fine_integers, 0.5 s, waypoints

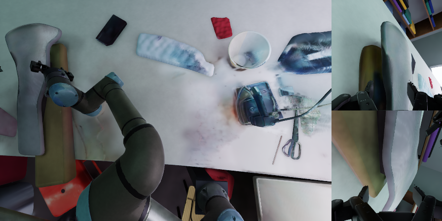R 612 573 127, 56 69 -45, -1 55 84, 77. L 595 817 147, 61 -61 -51, 8 -59 81, 60. Camera 354 -1 692, 12 3 -99, 4 -100 -2
61238,57330,12734,3653,22773,12317,7661,59514,81733,14682,21304,4517,6778,6010

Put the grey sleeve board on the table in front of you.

67206,59134,11629,4150,22043,11948,7681,48509,77873,12984,22466,2156,1992,5960
